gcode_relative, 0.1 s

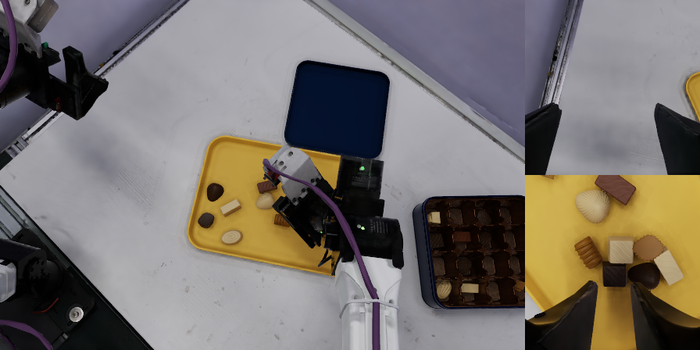R 388 44 52, 0 58 -82, 100 -1 -1, 30. L 293 421 223, 84 17 -51, 20 -98 0, 86. Camera 247 -6 762, 19 20 -96, 68 -73 -2

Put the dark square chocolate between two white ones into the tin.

T1 G91 G1 X-0.1 Y0.1 Z-2.8
T2 G91 G1 X0.0 Y0.0 Z0.0 A0.0 B0.0 C0.0 S86.4
